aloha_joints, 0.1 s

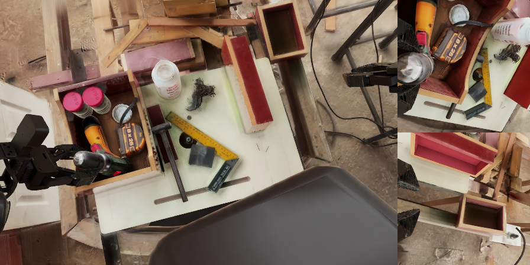R joints -16 -111 68 -120 -100 1 7, 295 -432 190, 46 29 -84, 12 -96 -26, 30. L joints -4 59 -20 -113 13 43 -68, 328 233 145, -7 -58 -81, -92 -27 27, 46. Camera 155 23 923, 19 -7 -98, -36 -93 0
[-0.077, 1.022, -0.341, -1.972, 0.221, 0.746, -1.179, 0.49, -0.274, -1.935, 1.181, -2.087, -1.740, 0.024, 0.127, 0.32]

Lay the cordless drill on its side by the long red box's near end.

[-0.083, 1.064, -0.281, -2.064, 0.272, 0.815, -1.198, 0.00, -0.274, -1.935, 1.181, -2.087, -1.740, 0.024, 0.127, 0.32]
